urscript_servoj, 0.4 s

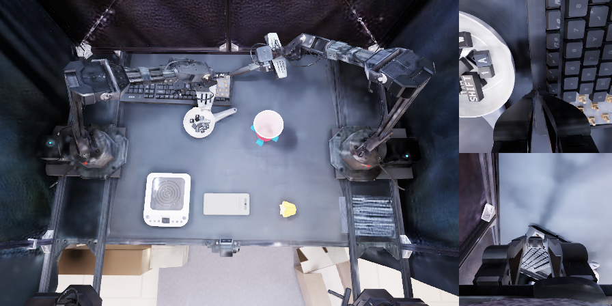R joints -53 13 22 -129 -34 67, 317 -107 88, 11 63 -77, -90 -26 -34, 23. L joints 27 26 4 0 61 -152, 195 72 32, 0 2 -100, 100 -4 0, 0. Camera -254 -15 1004, 25 1 -97, 1 -100 -1
servoj([-0.9216, 0.2346, 0.3862, -2.2456, -0.5953, 1.1627]) # right
rq_move(158) # right
servoj([0.4694, 0.4499, 0.0730, 0.0036, 1.0610, -2.6595]) # left
rq_move(255) # left

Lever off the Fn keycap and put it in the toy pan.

servoj([-0.9215, 0.2346, 0.3862, -2.2446, -0.6002, 1.1564]) # right
rq_move(255) # right
servoj([0.5058, 0.4475, -0.0643, 0.0053, 1.1672, -2.6246]) # left
rq_move(154) # left
